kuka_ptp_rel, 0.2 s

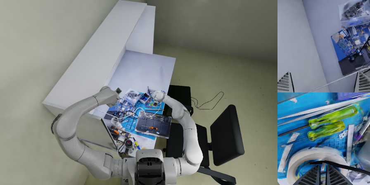R joints 37 -8 -137 -44 -9 9 30, 760 -140 22, 52 -3 -85, 36 91 19, 10. L joints -113 38 149 -120 -134 59 30, 521 285 392, 51 26 -82, -53 -66 -53, 119. Camera -142 31 1435, 57 1 -82, -2 -100 -3

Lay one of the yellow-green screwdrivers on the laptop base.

R: PTP_REL {A1 3.36, A2 -2.73, A3 1.49, A4 -8.68, A5 3.54, A6 -6.88, A7 4.06}
R: GRIP(11.0)
L: GRIP(119.3)
